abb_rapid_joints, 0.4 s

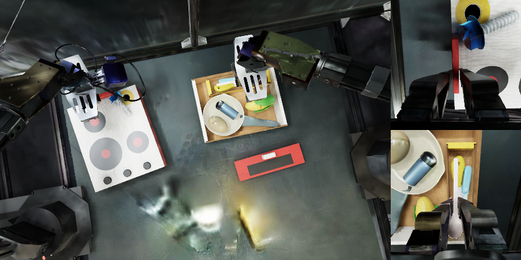R joints -38 26 -7 0 69 141, 289 -95 83, 0 2 -100, 100 1 0, 4. L joints 60 9 20 0 61 50, 312 289 80, -1 0 -100, -99 -15 0, 8. Camera 131 54 767, 7 -2 -100, -19 -98 0
T_ROB_R: MoveAbsJ [-37.7,25.9,-6.8,-0.2,69.3,141.2], vmax, fine, tool0;
T_ROB_R: g_MoveTo 3.5;
T_ROB_L: MoveAbsJ [59.7,8.8,19.7,0.3,61.0,50.3], vmax, fine, tool0;
T_ROB_L: g_MoveTo 7.7;

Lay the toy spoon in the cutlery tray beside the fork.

T_ROB_R: MoveAbsJ [-38.4,28.7,-4.3,-0.7,65.0,140.5], vmax, fine, tool0;
T_ROB_R: g_MoveTo 0.0;
T_ROB_L: MoveAbsJ [57.0,3.5,26.3,0.7,59.3,35.8], vmax, fine, tool0;
T_ROB_L: g_MoveTo 0.0;
